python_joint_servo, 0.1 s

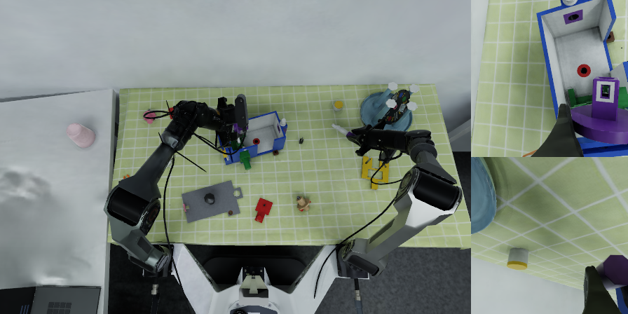R joints -28 112 -63 57 52 58, 392 -349 65, 44 51 -74, -78 62 -4, 20. L joints -26 103 -90 -22 56 69, 379 41 191, 23 -44 -87, -97 -8 -21, 55. Camera -4 -1 999, 33 5 -94, 0 -100 -6
right.servo_j([-0.483, 1.960, -1.100, 1.003, 0.901, 1.021])
right.gripper.move(0.020)
left.servo_j([-0.446, 1.801, -1.572, -0.378, 0.976, 1.212])
left.gripper.move(0.055)

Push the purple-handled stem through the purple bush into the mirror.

right.servo_j([-0.453, 1.922, -1.164, 0.955, 0.960, 1.007])
right.gripper.move(0.016)
left.servo_j([-0.569, 1.914, -1.774, -0.162, 1.039, 0.936])
left.gripper.move(0.043)
